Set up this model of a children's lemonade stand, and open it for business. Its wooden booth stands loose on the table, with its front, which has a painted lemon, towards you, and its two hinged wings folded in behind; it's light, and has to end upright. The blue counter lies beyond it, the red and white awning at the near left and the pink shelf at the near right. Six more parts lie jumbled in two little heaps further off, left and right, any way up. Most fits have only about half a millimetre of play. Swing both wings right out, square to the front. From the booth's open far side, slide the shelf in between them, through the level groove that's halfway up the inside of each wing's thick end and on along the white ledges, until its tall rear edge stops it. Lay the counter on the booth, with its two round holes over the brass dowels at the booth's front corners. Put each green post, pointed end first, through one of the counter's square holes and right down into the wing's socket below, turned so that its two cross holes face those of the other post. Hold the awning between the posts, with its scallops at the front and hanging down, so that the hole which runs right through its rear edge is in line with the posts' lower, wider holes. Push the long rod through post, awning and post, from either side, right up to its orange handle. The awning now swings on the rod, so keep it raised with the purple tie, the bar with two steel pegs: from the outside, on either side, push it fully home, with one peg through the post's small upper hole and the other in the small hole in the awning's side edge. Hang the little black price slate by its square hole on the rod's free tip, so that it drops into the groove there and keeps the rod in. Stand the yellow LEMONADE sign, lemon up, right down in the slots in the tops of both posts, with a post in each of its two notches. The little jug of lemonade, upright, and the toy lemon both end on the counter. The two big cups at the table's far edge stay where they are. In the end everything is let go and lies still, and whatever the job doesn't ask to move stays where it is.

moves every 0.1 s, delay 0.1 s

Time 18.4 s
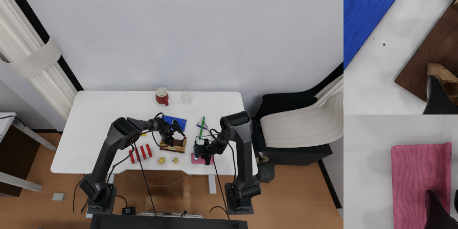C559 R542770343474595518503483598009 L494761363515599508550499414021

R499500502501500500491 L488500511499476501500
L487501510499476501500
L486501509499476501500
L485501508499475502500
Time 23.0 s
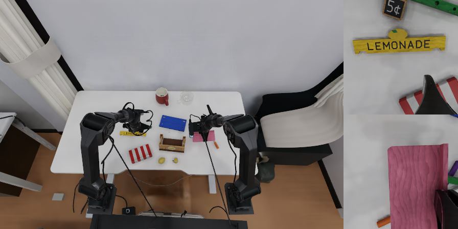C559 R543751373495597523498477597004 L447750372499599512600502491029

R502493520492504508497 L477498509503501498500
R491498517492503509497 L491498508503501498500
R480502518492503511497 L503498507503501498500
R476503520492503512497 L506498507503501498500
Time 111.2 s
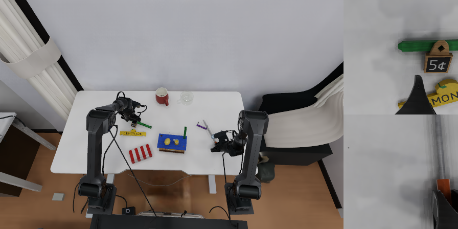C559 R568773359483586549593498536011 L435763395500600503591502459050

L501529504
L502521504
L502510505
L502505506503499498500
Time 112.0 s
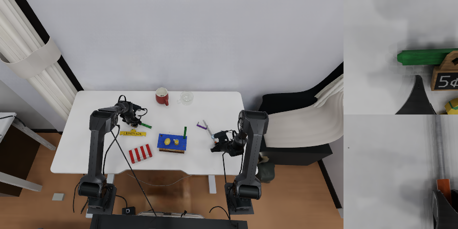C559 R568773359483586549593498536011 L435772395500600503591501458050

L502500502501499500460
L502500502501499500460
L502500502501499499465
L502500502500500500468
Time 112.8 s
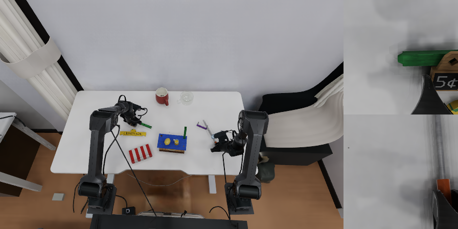C559 R568773359483586549593498536011 L435772396501600504591501458033

L501489498
L501478496499500500490
L496471497498507502490
L491466499499514503490
L487475499498521504490
L483485499498524505490
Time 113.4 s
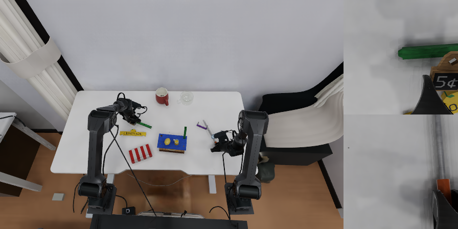C559 R568773359483586549593498536011 L435765396500600503586502449033

L481493499498524506490
L480494501498524507490
L479495502499525507490
L479495502499525506490
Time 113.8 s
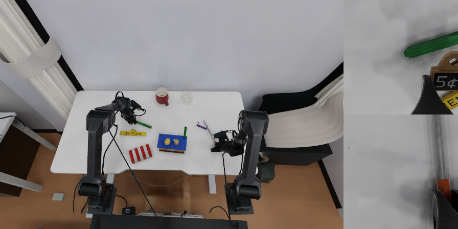C559 R568773359483586549593498536011 L430764397496600503570505428033

L480497501498525506490
L480498501498525506490
L480499501498525506490
L480499501498525506490
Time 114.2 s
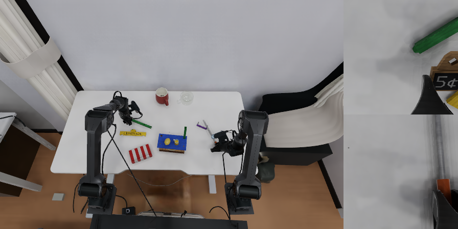C559 R568773359483586549593498536011 L425764397492600503547507412033

L480500501498525506490
L480500500498525507490
L480500501499525507490
L481501501499525506490
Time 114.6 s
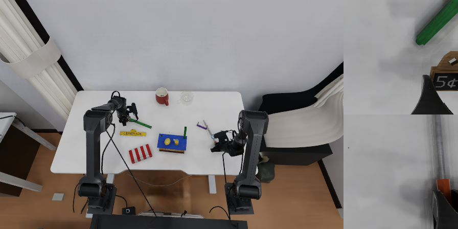C559 R568773359483586549593498536011 L420764398487599505519507402033

L481500501499525506490
L480499501499525506490
L480499501498525506490
L480499501498525506490
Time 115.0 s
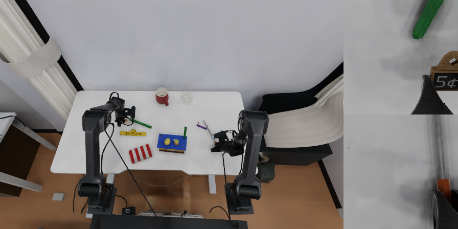C559 R568773359483586549593498536011 L416765399484598508495507400033

L480498501499525507490
L481499500499525507490
L481498501499525506490
L481496502499525506490
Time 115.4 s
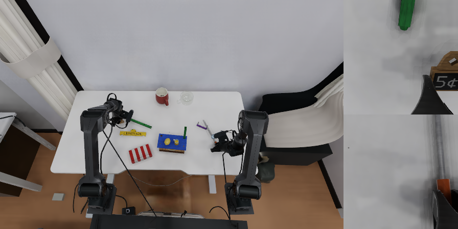C559 R568773359483586549593498536011 L410766400481598511465504406033

L481496503499525506490
L481496502499525507490
L485500502500519505490
L489502502500512504490
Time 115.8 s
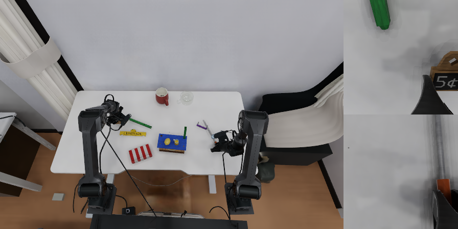C559 R568773359483586549593498536011 L406767401480597515444501417033

L492503501500507502490
L494506500500505502490
L494508499499504502490
L493509498499504502490
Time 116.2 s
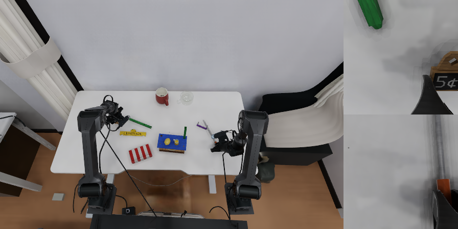C559 R568773359483586549593498536011 L406769401480597516441502419033

L493507498499504502490
L494503500500503501490
L495501500
L495500499
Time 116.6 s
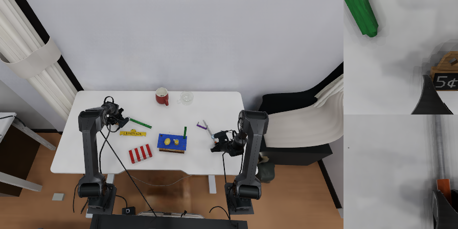C559 R568773359483586549593498536011 L406770401480597517439501421033

L496500499
L496500498
L497500499
L497500499
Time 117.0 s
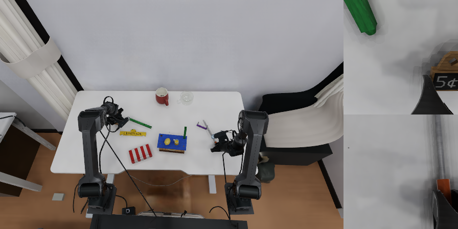C559 R568773359483586549593498536011 L405770401480597517438501421033

L498500499
hold
hold
hold
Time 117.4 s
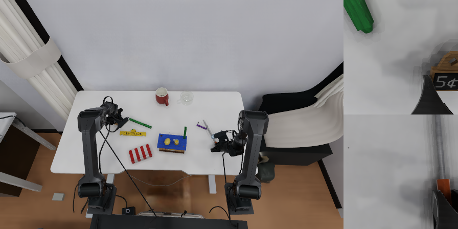C559 R568773359483586549593498536011 L404770401480596517438501422033

hold
L500503499
L500506499
L500509499500499499490
L500507500
L500505501
L500503502
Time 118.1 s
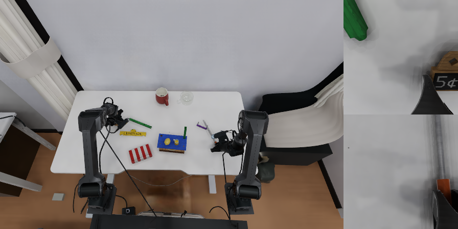C559 R568773359483586549593498536011 L404773400480597516438500422033

L500502503
L501501503
L501501503
L501501503
L501501502501499500514
L501501502501499500514
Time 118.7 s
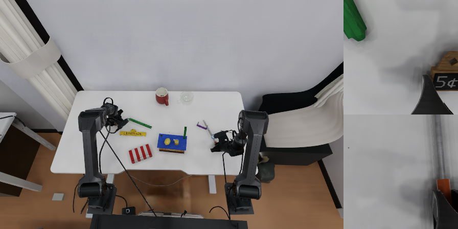C559 R568773359483586549593498536011 L404773401480597516438500422034

L500501501500499500511
hold
L499501498
L500501498
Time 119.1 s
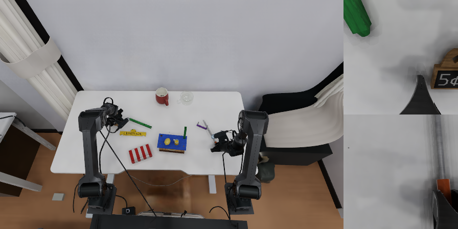C559 R568773359483586549593498536011 L404773402480596517438502421045

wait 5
L500493498
L500486497
L502478496500493499500
L504471496502486498500
L505473499505480497500
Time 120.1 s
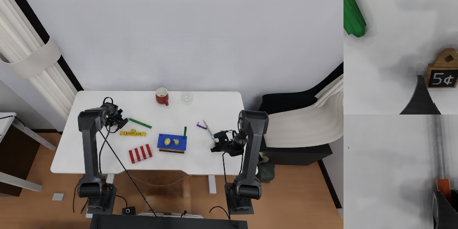C559 R568773359483586549593498536011 L404770400479597515443500418045

L507479500506477497500
L509486499506476497500
L509489498505476497500
L508489499506477497485
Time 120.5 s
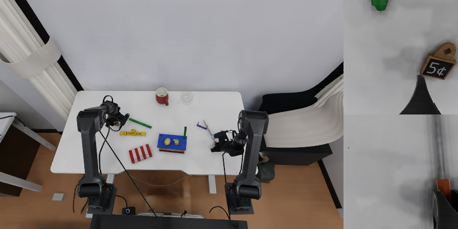C559 R568773359483586549593498536011 L405767399478597513467506406045

L508489499506477497485
L507489499507477498492
L507490500507477498500
L508490500507476498500
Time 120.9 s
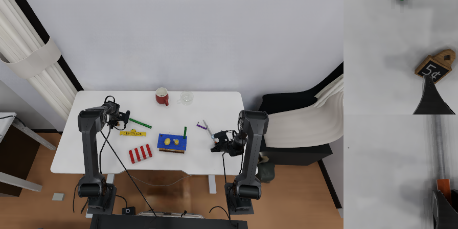C559 R568773359483586549593498536011 L406767397477597512494511401031

L508490500507476498500
L508489500507477498500
L507489500507477498500
L507489500508477498500
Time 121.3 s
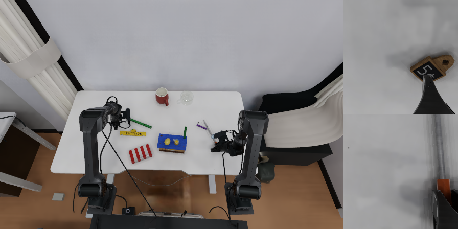C559 R568773359483586549593498536011 L408767396475596511524517405031

L507489500508477498500
L508490500508477498500
L508490500508477498500
L508490500508477498500
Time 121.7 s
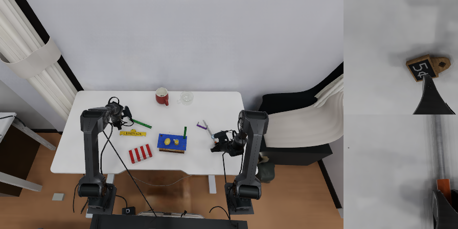C559 R568773359483586549593498536011 L409767395474596511546522414031

L508489500509477498500
L508489500509477498500
L507489500509477498500
L507489501509477498500
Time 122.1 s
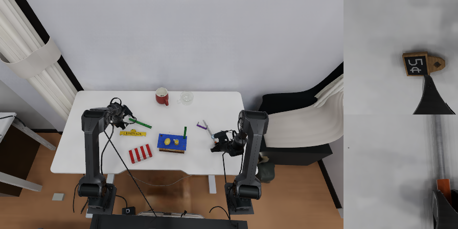C559 R568773359483586549593498536011 L410767393473596511567527431031

L507490501509477498500
L508490501509477498500
L508490500509477498500
L508490500510477498500
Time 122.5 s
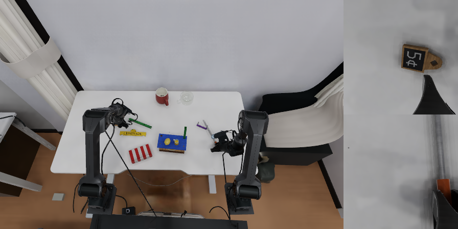C559 R568773359483586549593498536011 L412767392471595510585530457031

L508489500510478498500
L508489500510478498500
L508489501510478498500
L508490501510477498500
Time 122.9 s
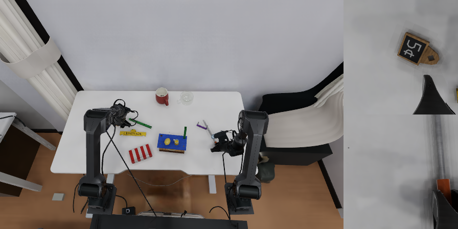C559 R568773359483586549593498536011 L413767391470595511593532480031

L508490501510477498500
L507490500511477498500
L507490500511478498500
L507490500511478498500
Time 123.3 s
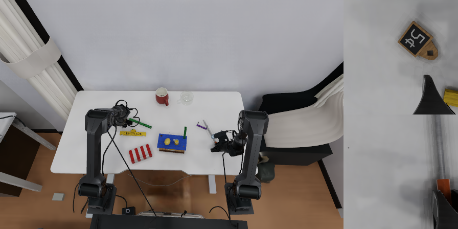C559 R568773359483586549593498536011 L414767389468594511595531511031

L508489501511478497500
L509489502511478497500
L509490501511478498500
L508490501511478498500
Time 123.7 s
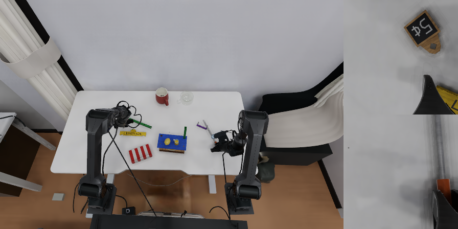C559 R568773359483586549593498536011 L416767388468594512590527535031

L507490500511478498500
L507490500512478498500
L507490500512478498500
L508490500512478498500
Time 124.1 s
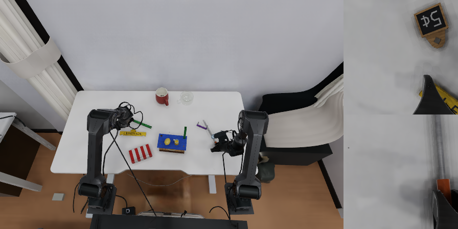C559 R568773359483586549593498536011 L418767387465593514576519562031

L508490501512478498500
L509490501512478498500
L511491501511478498500
L519491504511478497500
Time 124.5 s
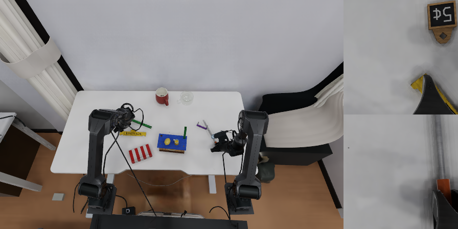C559 R568773359483586549593498536011 L420767386464592515561511579031

L526491508512478497500
L535491514510483497500
L541493517507488498500
L541495516503493499500
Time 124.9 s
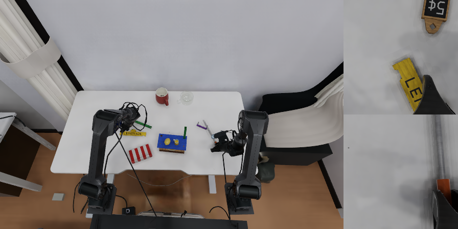C559 R568773359483586549593498536011 L430765391463591518543500590031

L531496510502496499500
L526496508
L522496508
L522495508
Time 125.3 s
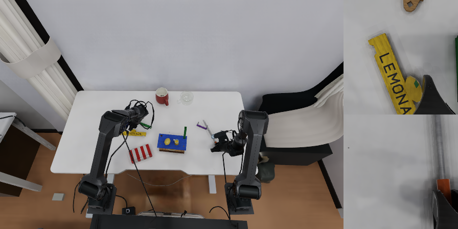C559 R568773359483586549593498536011 L438765394462591518541499591031

L520495507
L518495505
L515496504
L513496503
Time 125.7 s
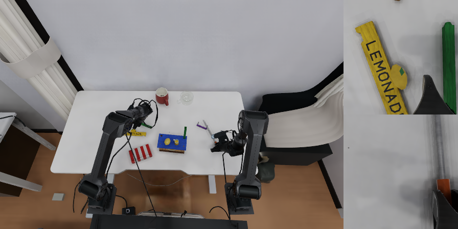C559 R568773359483586549593498536011 L442765396462591518540499592031

L512496503
L512495503
L513495504
L510495503
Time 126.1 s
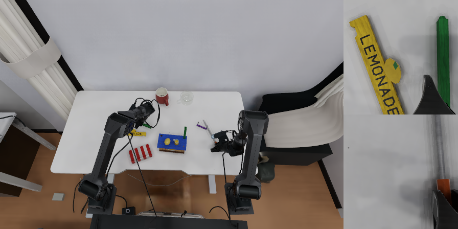C559 R568773359483586549593498536011 L445766397462591518540499592031

L508495501
L505495500
L505495500
L505495500
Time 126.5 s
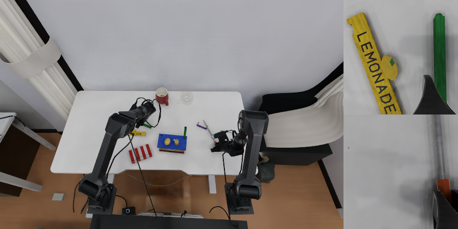C559 R568773359483586549593498536011 L446765397462591517540499592031

L505495500
L504496501
L503496501
L502496502
L501497501
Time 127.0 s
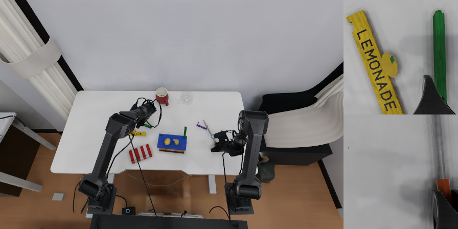C559 R568773359483586549593498536011 L447765397462591517541499591031

L501497501
L500497501
L500498501
hold
hold
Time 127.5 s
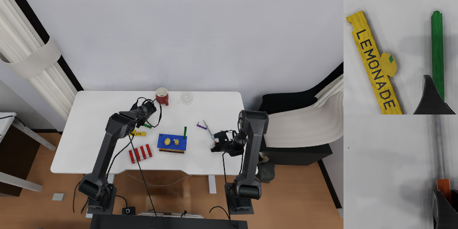C559 R568773359483586549593498536011 L447765397462591518541499591031

hold
L493513505
L487525509502500500500
L487527509
L488526507
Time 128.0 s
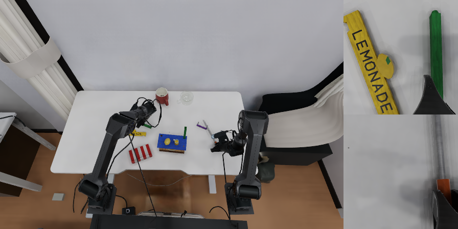C559 R568773359483586549593498536011 L445769398463591518541498591031

L491518505
L495513505
L497510504
L497508503
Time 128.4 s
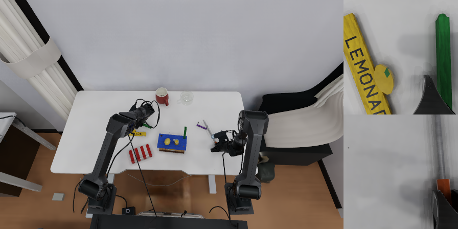C559 R568773359483586549593498536011 L444772399462591519541498591031

L497507502
L497507502
L497507502500500500469
L497507502500501500469
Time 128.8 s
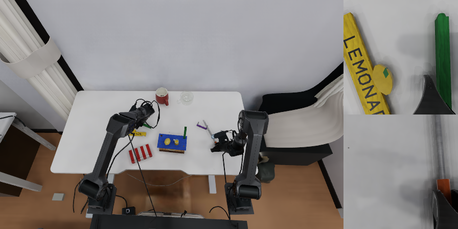C559 R568773359483586549593498536011 L444772399463591519541498591014

L497506502500501500484
L498505501500500500490
L499504500500500500490
L499504499500500500490
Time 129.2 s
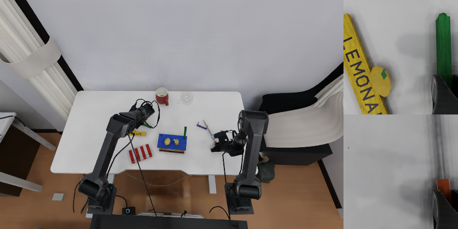C559 R568773359483586549593498536011 L444772400463591519542498591011

L499504499
L499504499
L499489497
L499474495498500500490
L505463491497499494490
L512452489496499487490
L518454487495498481490
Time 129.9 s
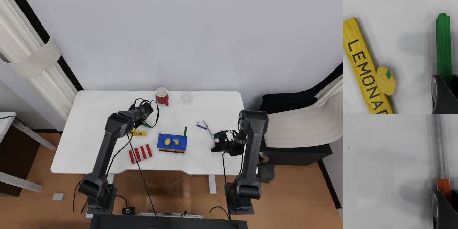C559 R568773359483586549593498536011 L444765397469594516540497592011

L523462484495498477490
L526470483495498476490
L527473482495498475490
L528472483495498475490
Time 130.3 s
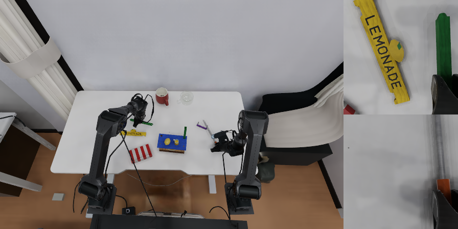C559 R568773359483586549593498536011 L449759392489599508535496594011

L528471484495498474490
L529471483495498474490
L529471482495499474490
L530470482495499474490
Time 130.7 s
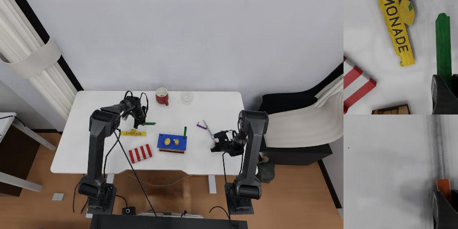C559 R568773359483586549593498536011 L456754386515599500529495596011

L529470483496499474490
L530469483496499473490
L530468481495499473490
L530467481495499473490
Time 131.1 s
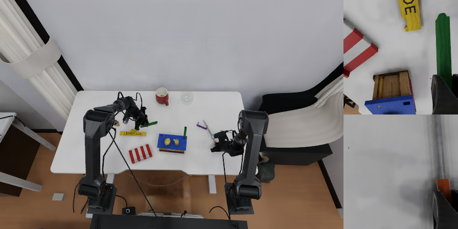C559 R568773359483586549593498536011 L464749381541591496523494597011

L530466481495499473490
L530466481496499472490
L530466481496499472490
L530466482496499472490
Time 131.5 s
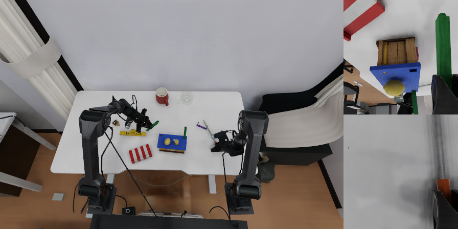C559 R568773359483586549593498536011 L471743374563577491517497598011

L530465483497499472490
L523470488499500479490
L522472488499500479490
L523471486497499477490
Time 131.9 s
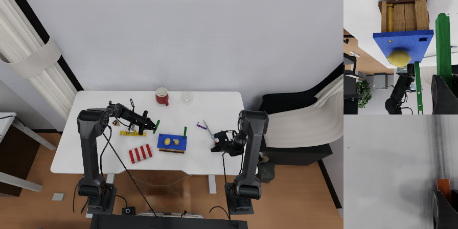C559 R568773359483586549593498536011 L477738370578562490514498599011

L521478487497499479490
L516485491499500484490
L512491495501500489490
L510492496501501491490
